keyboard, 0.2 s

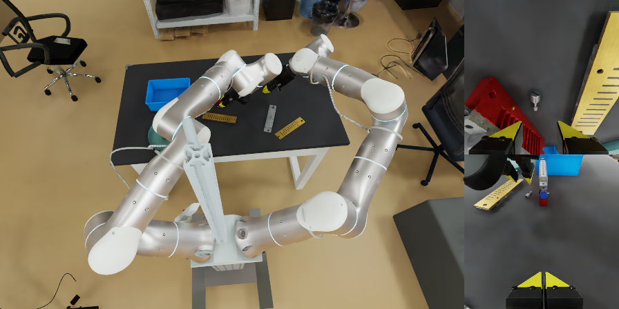R 166 988 941, -70 71 -10, -14 0 99, 0. L -66 978 859, -61 78 12, -21 -1 -98, 31. Camera 1036, -2 88 48, 100 2 0

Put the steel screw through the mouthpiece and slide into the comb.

L> f3 l3 x11
